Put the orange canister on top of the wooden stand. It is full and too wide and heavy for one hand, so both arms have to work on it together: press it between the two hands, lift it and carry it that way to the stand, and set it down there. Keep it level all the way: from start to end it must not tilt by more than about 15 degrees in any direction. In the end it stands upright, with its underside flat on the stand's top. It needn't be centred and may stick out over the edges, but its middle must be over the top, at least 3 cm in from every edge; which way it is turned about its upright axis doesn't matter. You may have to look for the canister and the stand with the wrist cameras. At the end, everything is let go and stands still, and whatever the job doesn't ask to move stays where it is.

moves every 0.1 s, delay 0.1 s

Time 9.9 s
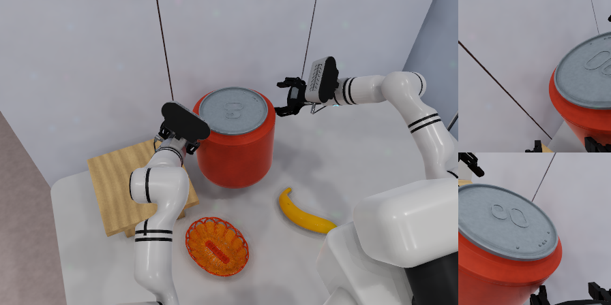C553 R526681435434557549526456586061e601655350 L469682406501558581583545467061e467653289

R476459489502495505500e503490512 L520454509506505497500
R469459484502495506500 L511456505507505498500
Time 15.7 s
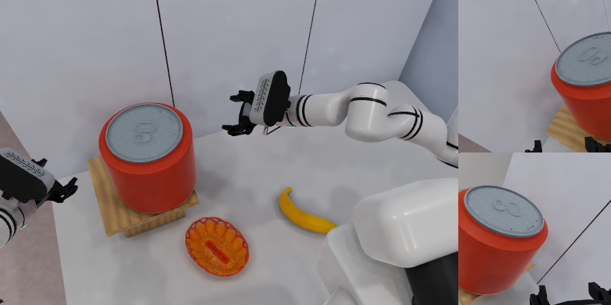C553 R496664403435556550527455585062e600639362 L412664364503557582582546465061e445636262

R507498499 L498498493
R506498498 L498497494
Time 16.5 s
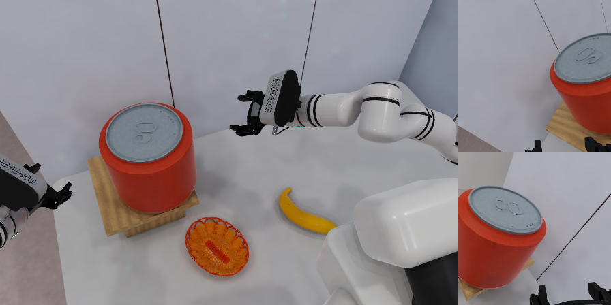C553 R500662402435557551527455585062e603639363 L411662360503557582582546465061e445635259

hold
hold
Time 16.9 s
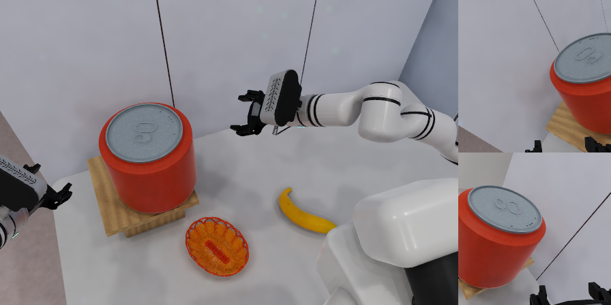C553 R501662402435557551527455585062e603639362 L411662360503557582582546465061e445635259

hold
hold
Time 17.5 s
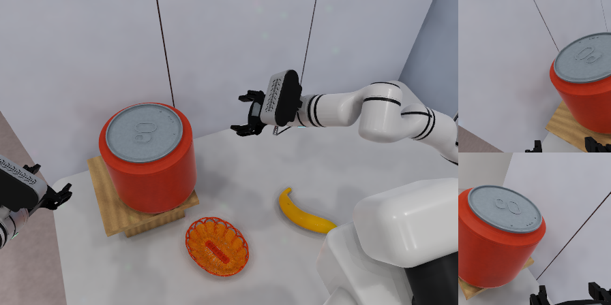C553 R501662402435557551527455585062e603640362 L411662360503557582582546465061e445635259

hold
hold
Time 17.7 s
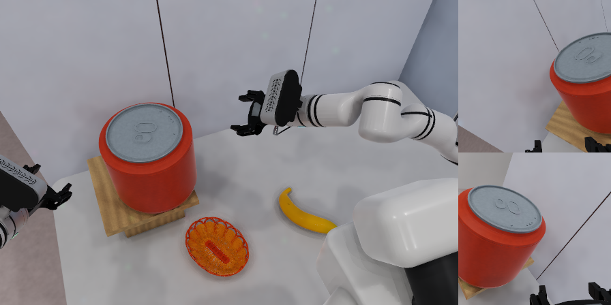C553 R501662402435557551527455585062e603640362 L411662360503557582582546465061e445635259

done
